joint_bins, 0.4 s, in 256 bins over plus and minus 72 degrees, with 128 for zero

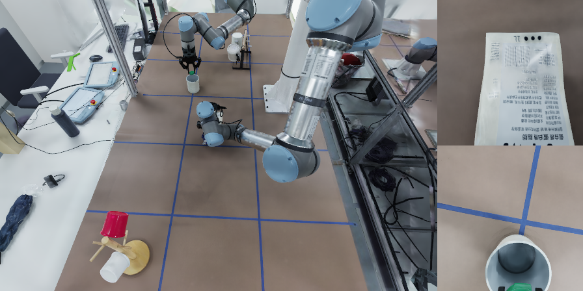R joints 43 -36 72 -91 119 -43, 600 -86 139, -1 0 -100, 99 16 -1, 34. L joints -43 -105 -84 -141 -131 29, 452 312 37, -6 -37 -93, -99 16 0, 82. Camera 384 1125 1028, 2 -58 -81, -100 -4 0

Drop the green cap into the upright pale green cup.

126 128 121 135 127 130 0 128 128 128 128 128 128 238
